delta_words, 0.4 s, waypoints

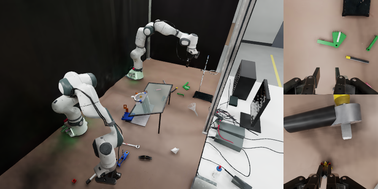R -196 1094 523, 0 100 1, -99 -1 16, 12. L 529 839 1695, -4 100 3, -45 1 -89, 34. Camera 1122, 0 60 80, 100 0 0

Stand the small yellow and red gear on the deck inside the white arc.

R right 16 up 64 away 25 tipnear 1 ccw 2 tipright 1 close 12 L close 1
